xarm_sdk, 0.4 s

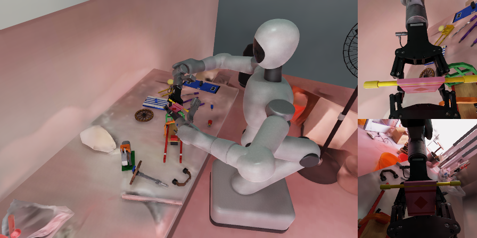R 475 37 268, -2 96 -27, 70 21 68, 58. L 494 44 244, 44 -87 -20, -70 -20 -68, 70. Camera 349 975 1016, 8 -74 -66, -99 -11 0
right.set_servo_cartesian([475.2, 37.3, 267.9, 112.0, -42.9, 165.6])
right.set_gripper_position(695)
left.set_servo_cartesian([493.8, 44.1, 243.8, -106.2, -44.6, -141.5])
left.set_gripper_position(846)

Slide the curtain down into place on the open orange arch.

right.set_servo_cartesian([475.1, 37.1, 267.4, 112.0, -42.8, 165.6])
right.set_gripper_position(199)
left.set_servo_cartesian([495.0, 44.4, 243.7, -106.6, -45.0, -140.8])
left.set_gripper_position(221)
